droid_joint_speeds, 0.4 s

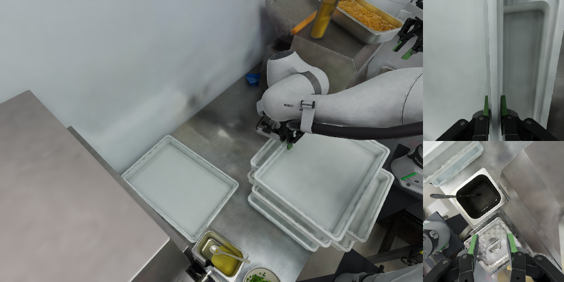R joints 58 -80 -41 -136 -38 80 -23, 320 -390 434, 15 21 -97, 82 -57 0, 45. L joints -30 11 8 -112 -9 103 -105, 452 87 227, -36 1 -93, 93 -2 -36, 17. Camera 352 625 910, 38 -43 -82, -75 -66 0

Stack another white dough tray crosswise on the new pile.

[0.00, 0.00, 0.00, 0.00, 0.00, 0.00, 0.00, 0.50, -0.01, -0.01, 0.01, -0.01, 0.00, 0.00, -0.01, 1.00]
